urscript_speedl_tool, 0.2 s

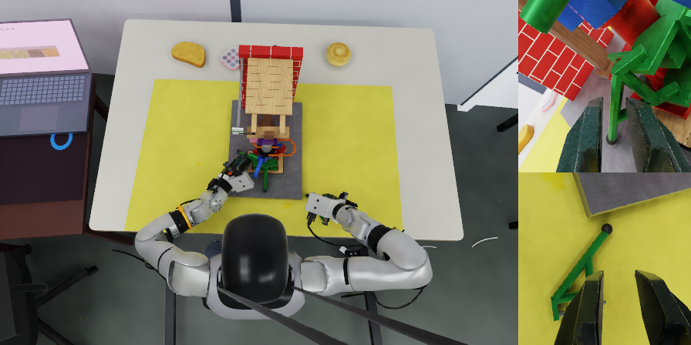R 193 963 213, -27 83 48, 31 -39 86, 23. L -29 963 342, 55 19 81, 49 72 -50, 16. Camera 1024, 1 96 30, 100 -1 0

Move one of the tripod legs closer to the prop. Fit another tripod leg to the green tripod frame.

speedl(in_tool([0.010, -0.003, 0.002, 0.10, 0.06, -0.71]), a=5) # right
rq_move(179) # right
speedl(in_tool([0.000, 0.000, 0.000, 0.00, 0.00, 0.00]), a=5) # left
rq_move(201) # left
